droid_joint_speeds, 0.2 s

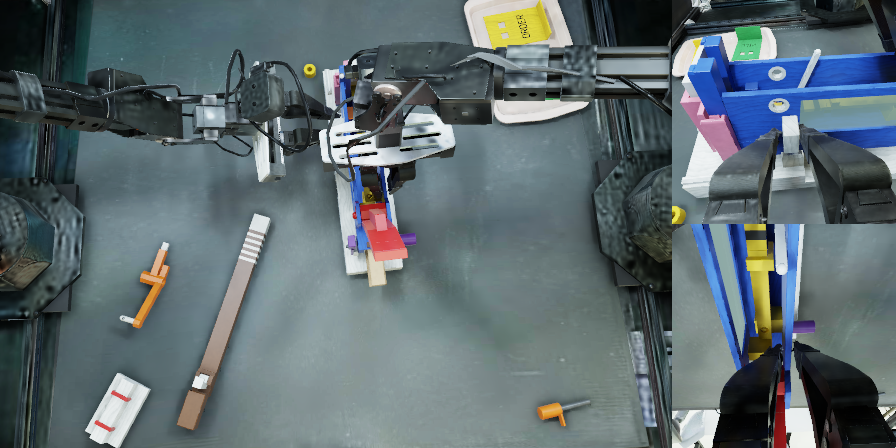R joints -11 14 1 11 77 73, 33 -58 125, -18 -2 -98, 7 -100 1, 5. L joints 23 12 45 27 -42 -11, 132 3 101, 8 -94 -32, -100 -6 -6, 11. Camera -199 8 874, 24 0 -97, -4 -100 -1

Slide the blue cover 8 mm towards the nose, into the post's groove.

[0.00, 0.01, -0.02, 0.00, 0.00, 0.00, 1.00, 0.00, 0.00, 0.00, 0.00, 0.00, 0.00, 1.00]
